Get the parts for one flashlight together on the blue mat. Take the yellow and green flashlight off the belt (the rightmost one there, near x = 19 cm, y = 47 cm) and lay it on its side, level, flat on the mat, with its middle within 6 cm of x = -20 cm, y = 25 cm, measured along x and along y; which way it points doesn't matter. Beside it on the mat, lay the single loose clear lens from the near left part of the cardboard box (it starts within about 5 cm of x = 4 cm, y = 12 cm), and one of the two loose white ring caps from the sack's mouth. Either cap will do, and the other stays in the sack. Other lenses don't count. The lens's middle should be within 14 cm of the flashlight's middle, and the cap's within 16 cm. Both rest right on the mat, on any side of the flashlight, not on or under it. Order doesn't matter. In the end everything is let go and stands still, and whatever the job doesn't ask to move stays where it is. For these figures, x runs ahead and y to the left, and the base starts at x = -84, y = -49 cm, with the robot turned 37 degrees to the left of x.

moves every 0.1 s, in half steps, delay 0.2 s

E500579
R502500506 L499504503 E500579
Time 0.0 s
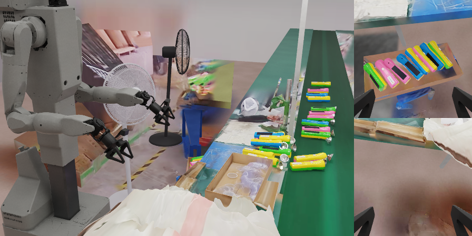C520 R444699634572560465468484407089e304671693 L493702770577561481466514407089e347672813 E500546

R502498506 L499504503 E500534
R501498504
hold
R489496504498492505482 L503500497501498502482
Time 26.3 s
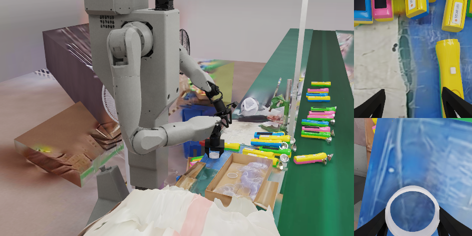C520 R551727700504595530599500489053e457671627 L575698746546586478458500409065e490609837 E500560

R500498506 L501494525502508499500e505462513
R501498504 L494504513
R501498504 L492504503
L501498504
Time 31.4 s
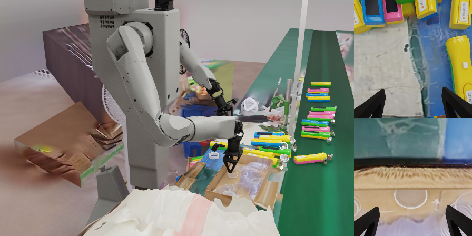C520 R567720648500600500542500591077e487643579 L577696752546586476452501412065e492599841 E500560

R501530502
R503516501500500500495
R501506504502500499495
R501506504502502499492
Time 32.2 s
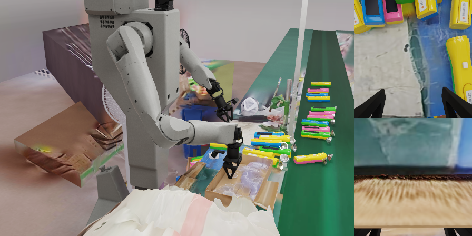C520 R567726648500600499542501591066e486645581 L577696752546586476452501412065e492599841 E500560

R499506504502500499492
R499506504502502499492
R499506504502502499492
R498506505503500501492
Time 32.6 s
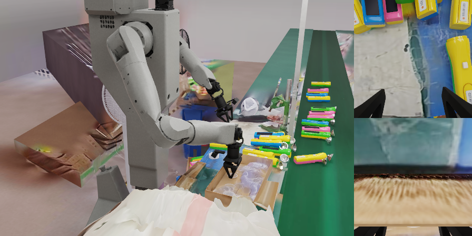C520 R567726648500600498542502591054e486645581 L577696752546586476452501412065e492599841 E500560

R498506507503500501492
R499506504502500499492
R500506506502500499495
R498506507502500499495
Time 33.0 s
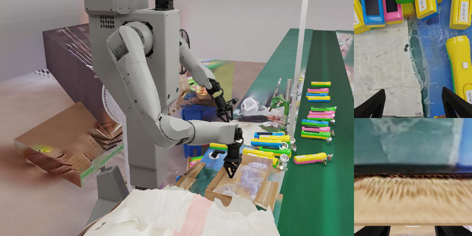C520 R567726648500600498542502591048e486645581 L577696752546586476452501412065e492599841 E500560

R498492505504500499506
R499480504
R504464499
R510450492
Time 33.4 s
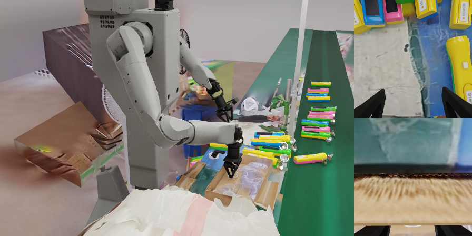C520 R567726649500600499542500591048e486644581 L577696752546586476452501412065e492599841 E500560

R510436486
R514420484
R511426490
R506440494
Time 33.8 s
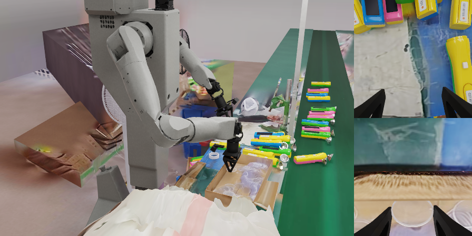C520 R566717650499600501541499591048e487643579 L577696752546586476452501412065e492599841 E500560

R502468493
R501488491
R501496491
R501496491
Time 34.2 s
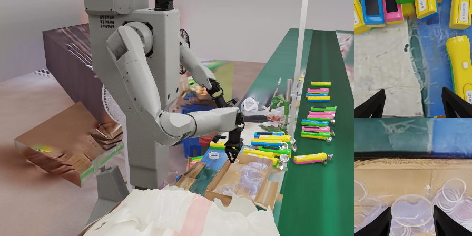C520 R568707650501600501541499591048e488640576 L577696752546586476452501412065e492599841 E500560

R502498493
R501498497
hold
hold
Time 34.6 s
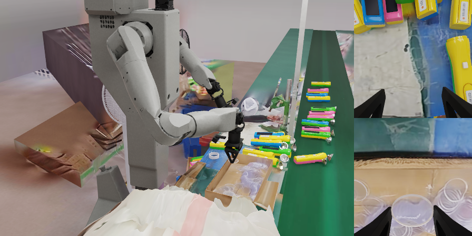C520 R567707649501600501541499591048e488640576 L577696752546586476452501412065e492599841 E500560

R502498523500502500500
R503500544499506503500
R504502588501508502500
R505500630504508499500
R503498648504508499500e556522584
R501500649502508499500e560514589
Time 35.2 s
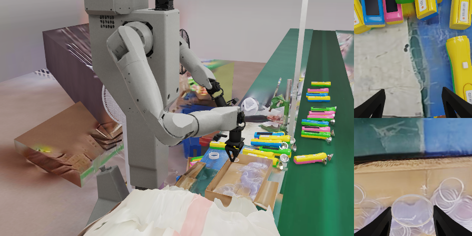C520 R569707656499600498548502587048e492642582 L577696752546586476452501412065e492599841 E500560

R505498643502510499500
R515492635501512497500
R509512624502510499500
R502530616502508499500e537506589
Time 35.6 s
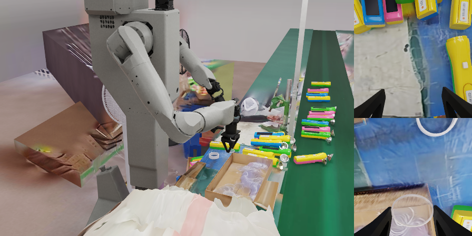C520 R569708684500600500555501583048e501647600 L577696752546586476452501412065e492599841 E500560

R496556576e523504562
R498568541
R506566506
R499564498
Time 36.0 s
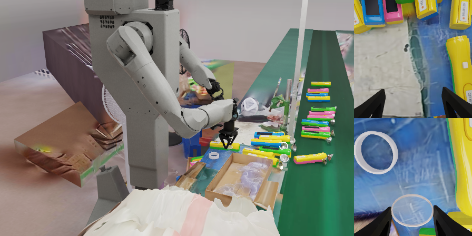C520 R569716704500600501559499581048e507649615 L577696752546586476452501412065e492599841 E500560

R497544503
R493534505
R495516510
R497504510
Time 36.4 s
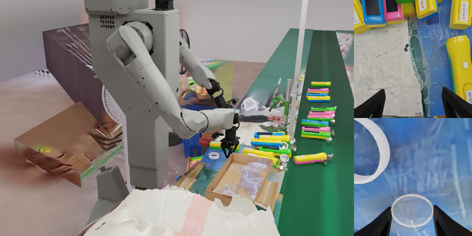C520 R570727701500600499561501579048e505650618 L577696752546586476452501412065e492599841 E500560

R497500510
R498500505
R498500505
R498500505
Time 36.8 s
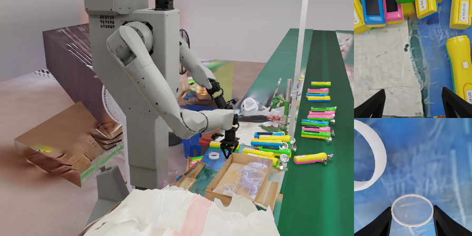C520 R570728702500600500560500580048e505651619 L577696752546586476452501412065e492599841 E500560

R499500504
hold
hold
hold
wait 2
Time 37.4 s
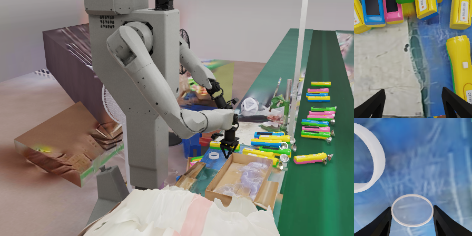C520 R570728703500600500560500580048e505651619 L577696752546586476452501412065e492599841 E500560

R500500500500500500514
R500500500500500500514
R500500500500500500508
hold
hold
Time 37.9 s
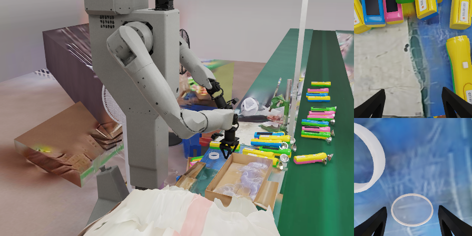C520 R570728703500600500560500580060e505651619 L577696752546586476452501412065e492599841 E500560

hold
R500478500
R500456500
R501418497
R504390494
R505384466501510497500
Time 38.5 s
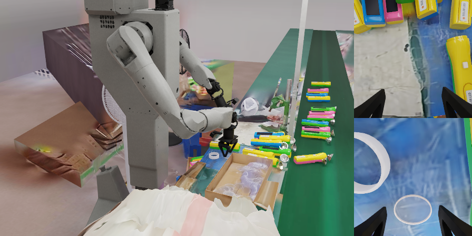C520 R568723705499600500559501581060e506650618 L577696752546586476452501412065e492599841 E500560

R497394444499516498500e517460424
R488430438498516501500e515460424
R495452444497512499500
R503476467499508498500
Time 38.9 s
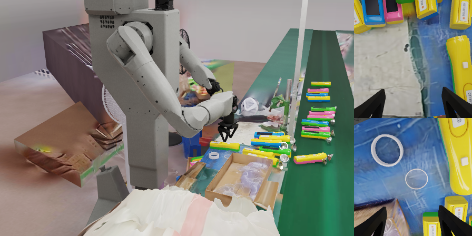C520 R566701701499600502564499577060e508646609 L577696752546586476452501412065e492599841 E500560

R497494486e503490484
R496502495e506492494
hold
R503496497
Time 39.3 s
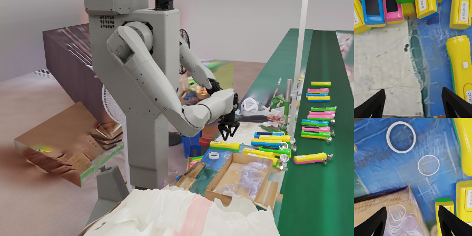C520 R566698694499600500567500574060e509642602 L577696752546586476452501412065e492599841 E500560

R506494498
R504496499
hold
hold
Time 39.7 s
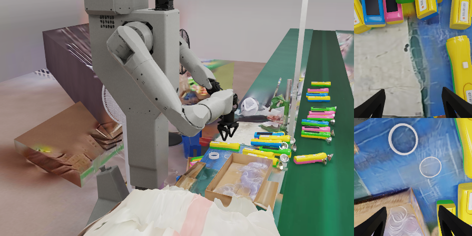C520 R566698694499600500567501574060e509642602 L577696752546586476452501412065e492599841 E500560

hold
hold
hold
hold
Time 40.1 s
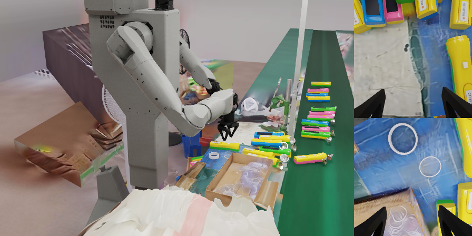C520 R566698694499600500567501574060e510641602 L577696752546586476452501412065e492599841 E500560

hold
hold
hold
hold
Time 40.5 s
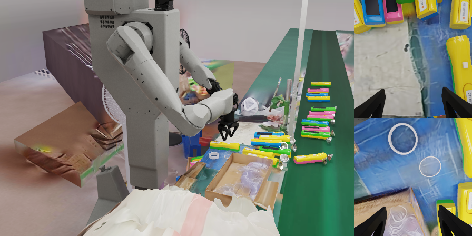C520 R566698694499600500567501574060e510641602 L577696752546586476452501412065e492599841 E500560

hold
hold
hold
hold
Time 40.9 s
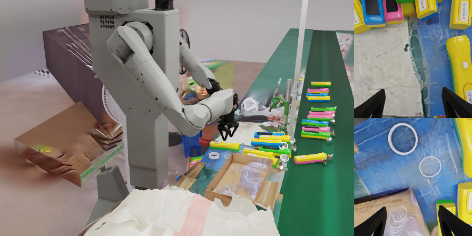C520 R566698694499600500567501574060e510641602 L577696752546586476452501412065e492599841 E500560

done
